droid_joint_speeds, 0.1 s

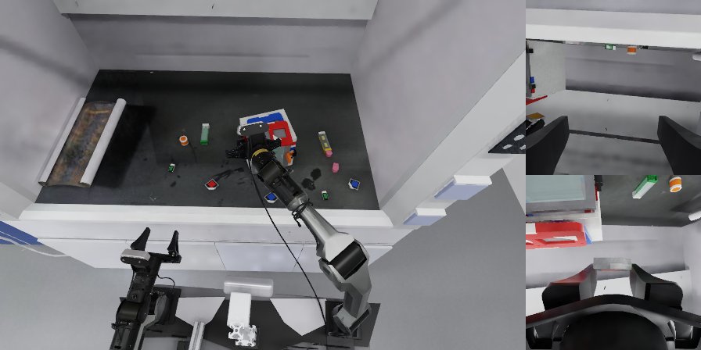R joints 43 108 -108 -26 35 35, 454 37 243, 82 38 -44, -39 92 8, 37. L joints -4 0 3 -1 8 -3, 187 282 90, 99 -8 -8, 7 100 -7, 86. Camera -86 -37 940, 51 2 -86, 6 -100 1

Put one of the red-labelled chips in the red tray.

[-0.15, 0.12, -0.21, 0.20, 0.14, -0.27, 1.00, 0.00, 0.00, 0.00, 0.00, 0.00, 0.00, 0.00]
